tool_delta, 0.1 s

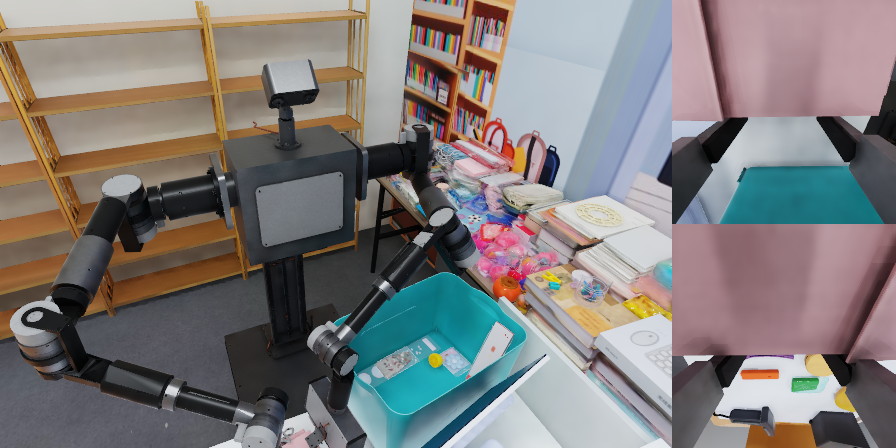R -146 917 366, -14 99 -9, 53 0 -85, 54. L -22 913 446, -14 99 -7, -53 -1 85, 62. Base. Camera 997, 0 56 83, 100 0 0

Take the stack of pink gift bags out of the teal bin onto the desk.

R503499516500500500499 L497500517500500501499 B500500500
